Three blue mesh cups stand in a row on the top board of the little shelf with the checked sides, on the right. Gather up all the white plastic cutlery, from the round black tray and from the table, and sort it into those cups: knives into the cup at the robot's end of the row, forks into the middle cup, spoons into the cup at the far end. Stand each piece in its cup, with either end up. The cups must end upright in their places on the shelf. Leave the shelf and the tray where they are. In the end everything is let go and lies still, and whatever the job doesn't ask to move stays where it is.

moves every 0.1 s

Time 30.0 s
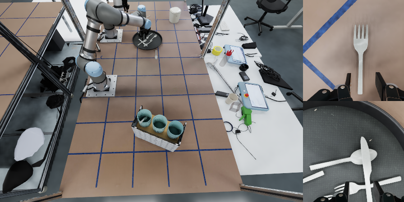C561 R475738583502600500417502444040 L411743735500600500576500435040

R465510523500487503500
R479507513500492502500
R488505507500496501500
R493504503
R495503502
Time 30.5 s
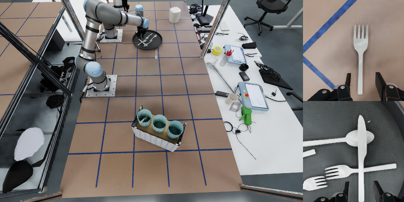C561 R469740587501600500422501437040 L411743735500600500576500435040

R497503501
R497503500
R498502500
R499502500
hold
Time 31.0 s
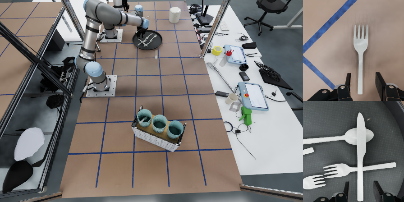C561 R468740588500600500423500437040 L411743735500600500576500435040

hold
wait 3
R498503503
R496507506
R493512509
R491515512
